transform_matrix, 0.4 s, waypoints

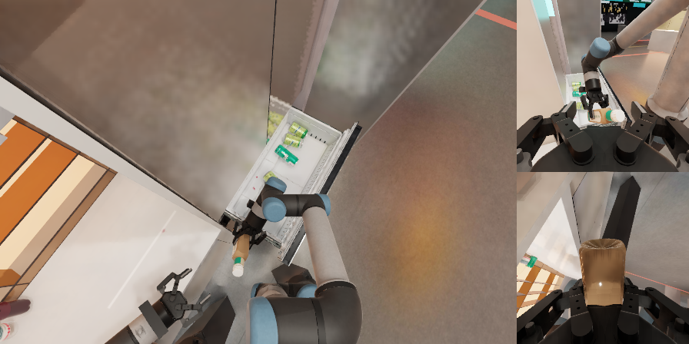R 290 -121 385, -42 74 -52, -72 -62 -31, 48. L 236 31 615, 22 -90 -39, -97 -24 2, 85. Camera 233 -170 1432, 27 -13 -95, -46 -89 0
right matrix: 0.553 -0.719 -0.420 0.290 -0.242 -0.622 0.745 -0.121 -0.797 -0.310 -0.518 0.385; gripper: 0.048
left matrix: 0.112 -0.970 0.217 0.236 -0.373 -0.243 -0.896 0.031 0.921 0.019 -0.389 0.615; gripper: 0.085

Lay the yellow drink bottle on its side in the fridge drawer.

right matrix: 0.853 -0.381 -0.356 0.358 -0.226 -0.885 0.408 -0.224 -0.470 -0.267 -0.841 0.272; gripper: 0.034
left matrix: 0.113 -0.970 0.217 0.236 -0.374 -0.243 -0.895 0.031 0.921 0.020 -0.390 0.615
